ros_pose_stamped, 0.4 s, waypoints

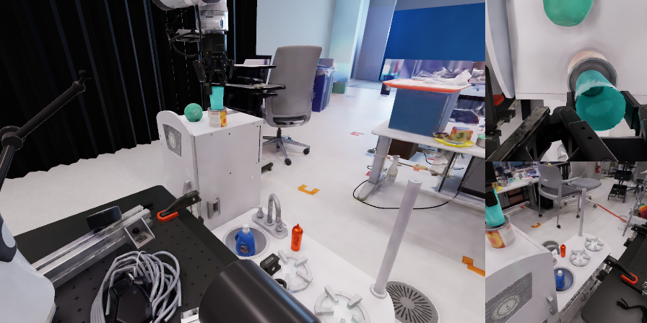R 558 367 493, -1 -1 -100, 100 8 -2, 48. Camera 135 -319 619, 55 72 -43, 79 -61 0
pose: {position: {x: 0.5576, y: 0.3666, z: 0.4933}, orientation: {x: -0.679, y: -0.734, z: 0.009, w: 0.001}}
gripper: {position: 0.0481}

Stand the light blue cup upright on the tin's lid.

pose: {position: {x: 0.5583, y: 0.3665, z: 0.4859}, orientation: {x: -0.678, y: -0.735, z: -0.004, w: 0.001}}
gripper: {position: 0.0082}
